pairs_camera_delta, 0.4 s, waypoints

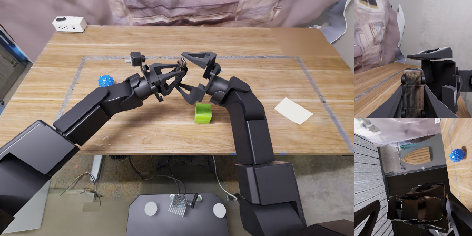R 12 -134 451, -90 -42 6, -24 62 75, 98. L 6 -135 450, 90 -43 -3, 34 77 -54, 29. Base. Camera 513, 2 -50 -87

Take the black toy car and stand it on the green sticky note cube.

R: position x=+0 y=+2 z=+3 rotation rx=-0.1 ry=-0.2 rz=+0.1 grip=+1 | L: position x=+1 y=+0 z=+0 rotation rx=+0.0 ry=+0.1 rz=+0.0 grip=-29 | base forward=+0 left=+0 turn_left=+0.0
